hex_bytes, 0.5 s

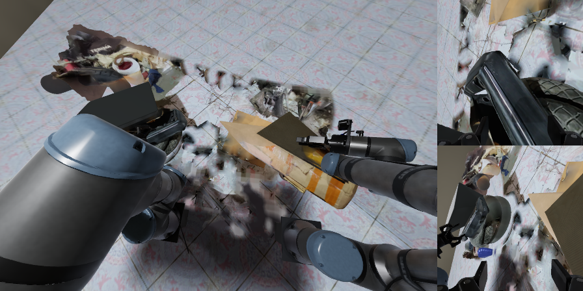R 306 641 275, -83 44 33, 51 85 15, 75. L -378 686 344, 32 73 60, -19 67 -71, 70. Camera 1017, -7 92 38, 100 7 0

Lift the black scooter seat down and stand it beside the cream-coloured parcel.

8527869568217B57CD26073D87E74283A7E37E932D
